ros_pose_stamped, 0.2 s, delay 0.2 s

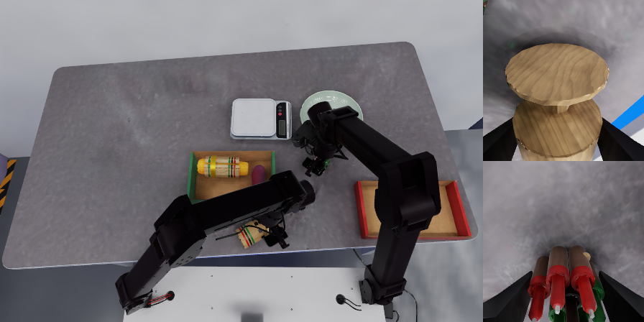R 361 -213 31, 0 -1 -100, 76 -65 1, 54. L 168 -21 32, -13 26 -96, -88 -47 0, 57. Camera 0 -14 878, 41 4 -91, -2 -100 -5
right_pose: {position: {x: 0.3608, y: -0.2132, z: 0.0314}, orientation: {x: 0.907, y: 0.421, z: 0.000, w: 0.003}}
right_gripper: {position: 0.0543}
left_pose: {position: {x: 0.1680, y: -0.0209, z: 0.0322}, orientation: {x: -0.848, y: 0.509, z: 0.126, w: 0.077}}
left_gripper: {position: 0.0570}

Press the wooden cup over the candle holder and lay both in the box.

right_pose: {position: {x: 0.3607, y: -0.2133, z: 0.0314}, orientation: {x: 0.907, y: 0.421, z: 0.000, w: 0.002}}
right_gripper: {position: 0.0494}
left_gripper: {position: 0.0461}
